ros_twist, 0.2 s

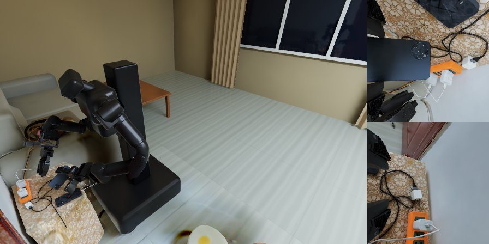R 388 -92 162, 55 36 -75, 15 -93 -34, 50. L 292 -32 125, 43 -78 -45, 44 -26 86, 71. Camera 359 1141 1065, -60 -61 -52, -72 70 0

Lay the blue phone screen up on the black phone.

right_twist: {linear: {x: -0.035, y: 0.053, z: 0.020}, angular: {x: 0.61, y: 0.37, z: -0.22}}
right_gripper: {position: 0.051}
left_twist: {linear: {x: 0.029, y: 0.012, z: 0.032}, angular: {x: -0.56, y: -0.03, z: 0.03}}
left_gripper: {position: 0.029}
